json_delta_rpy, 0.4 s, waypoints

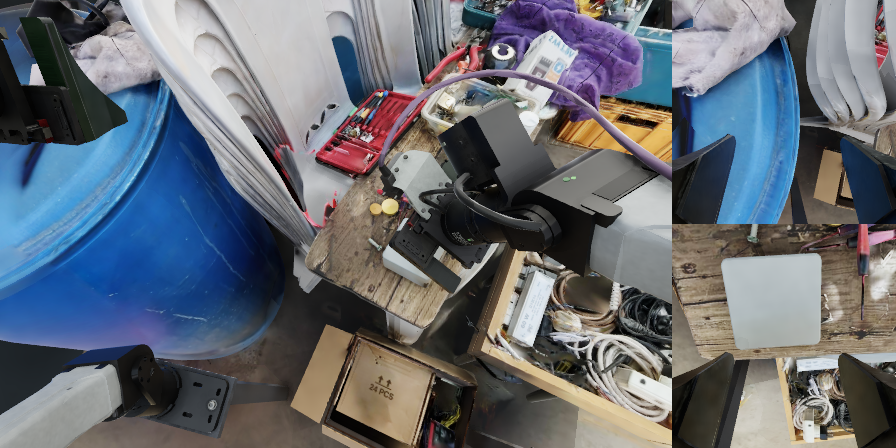R 272 -65 86, 24 40 -88, 91 -40 6, 86. L 276 364 305, 82 1 -57, 1 -100 0, 87. Camera 62 0 558, 42 18 -89, 20 -97 -10

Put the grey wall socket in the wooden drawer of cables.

{"right": {"position": {"x": 8.2, "y": 34.1, "z": -6.9}, "rotation": {"roll": -0.8, "pitch": 0.3, "yaw": 3.0}, "grip": 1.00}, "left": {"position": {"x": 0.1, "y": -0.1, "z": 0.2}}}
